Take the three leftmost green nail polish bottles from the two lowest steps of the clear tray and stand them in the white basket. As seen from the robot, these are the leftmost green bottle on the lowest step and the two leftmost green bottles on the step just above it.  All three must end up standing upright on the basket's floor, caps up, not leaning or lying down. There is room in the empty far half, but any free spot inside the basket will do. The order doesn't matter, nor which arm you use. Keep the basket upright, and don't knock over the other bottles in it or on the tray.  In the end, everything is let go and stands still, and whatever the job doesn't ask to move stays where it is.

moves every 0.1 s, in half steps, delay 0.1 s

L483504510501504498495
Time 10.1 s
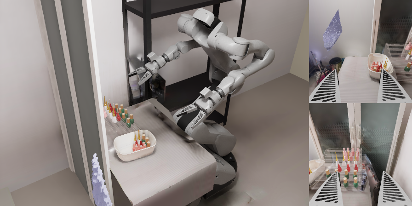C534 R463766699422535449446502584119e609717771 L538769591423538448444500583119e673713682

L465510520501508496495
L439514534501514491487
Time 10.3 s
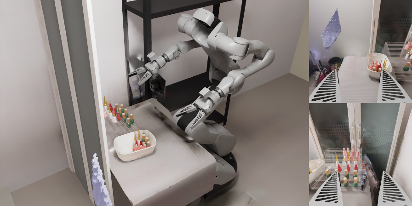C534 R463766699422535449446502584119e609717771 L536770593423539450446500584114e672716680

L420518543502518489490
L404518549502522489483
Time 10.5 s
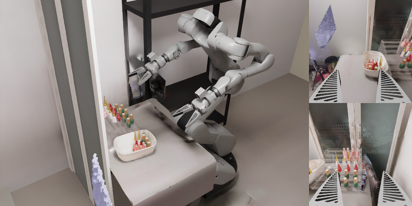C534 R463766699422535449446502584119e609717771 L528773598421543456451501587103e670724674

L398518552502524489489
L393516551501524488483
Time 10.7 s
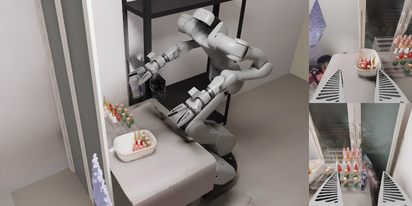C534 R463766699422535449446502584119e609717771 L519776605420548463459501591091e664735666

L392516550501524488489
L391516547501524488482
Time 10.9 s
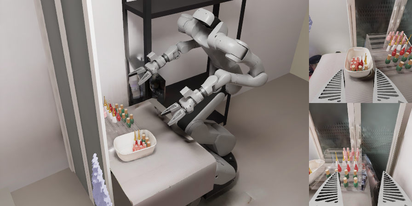C534 R463766699422535449446502584119e609717771 L508778611419552471467501594079e654747656

L392518545501524488490
L393516544501524488483
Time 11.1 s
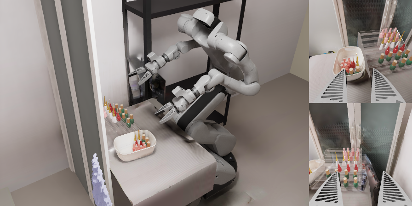C534 R463766699422535449446502584119e609717771 L498781617420556479475501597067e640756647

L392516545501524488489
L390518549499524497483
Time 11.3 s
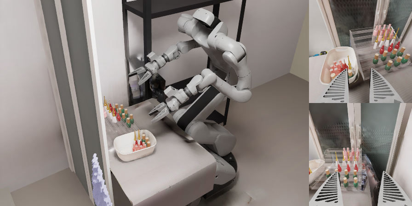C534 R463766699422535449446502584119e609717771 L488783622420559486484501599055e628761639

L434510526501512496490
L476498503500502493495e413520593
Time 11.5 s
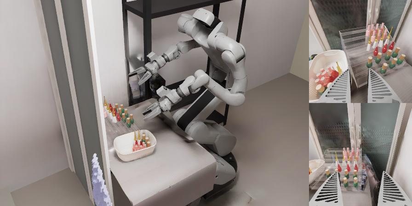C534 R463766699422535449446502584119e609717771 L480785625420559490489502599044e620762637

L458508527505510486500e379518611
L437516547507514483493e358514597
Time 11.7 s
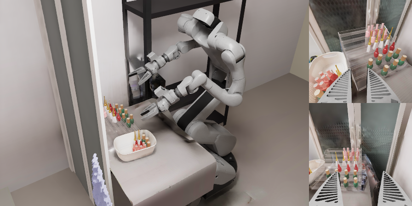C534 R463766699422535449446502584119e609717771 L479786624420560490490503599044e615764640

L419518563508520484493e346504567
L422510566507520486493e367498548
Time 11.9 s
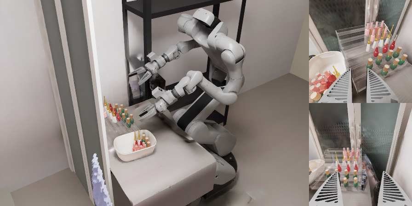C534 R463766699422535449446502584119e609717771 L475788626423563494493502600036e606764645

L431502555507516490500e395494531
L457494531504508498500e445494514
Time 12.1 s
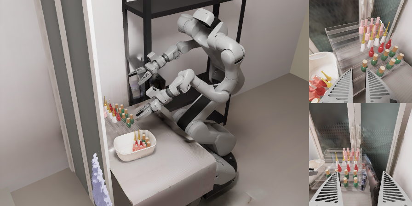C534 R463766699422535449446502584119e609717771 L468789632426567500499499600034e597764648

L484494509
L496496502
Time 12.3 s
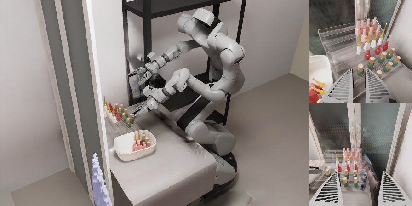C534 R463766699422535449446502584119e609717771 L467789633426567500499499600034e594764649

L497498505
L497498505
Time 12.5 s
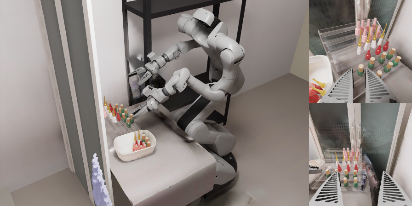C534 R463766699422535449446502584119e609717771 L466789633425567500500499600034e594764649

L497498505
L498498506
L498498506
L498498503
L498498503
L498498503
L498498503
L498498503
L498498503
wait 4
L491512503501502496500
L481522507500502493500
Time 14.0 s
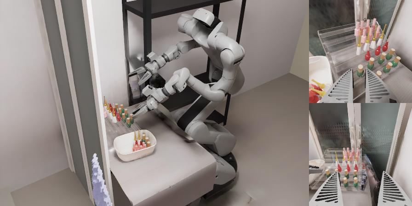C534 R463766699422535449446502584119e609717771 L465789634426567501501499600034e593764648

L474530502498500492500
L473530501500498493500e468492529
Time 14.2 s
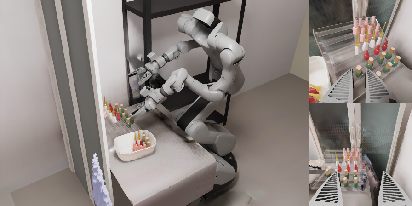C534 R463766699422535449446502584119e609717771 L462793635428570501501499600034e589763649

L473530501e479492539
L475528498
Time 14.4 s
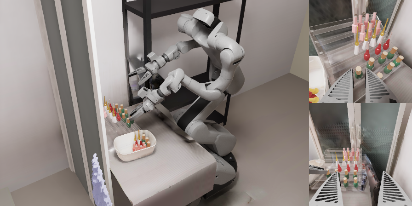C534 R463766699422535449446502584119e609717771 L459795634429570501501499600034e587762651

L484526499
L488520499
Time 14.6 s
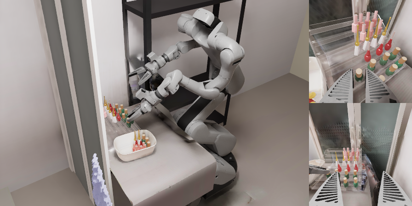C534 R463766699422535449446502584119e609717771 L458797635429570501501499600034e586762653

L496512499498500499475
L501508498498500499475
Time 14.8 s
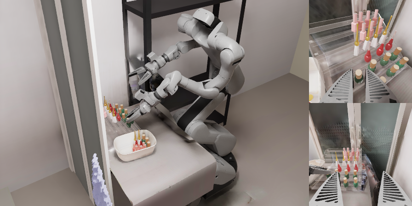C534 R463766699422535449446502584119e609717771 L457798635429570501501499600020e586762653

L504504498500498500490
L504504498501498498493
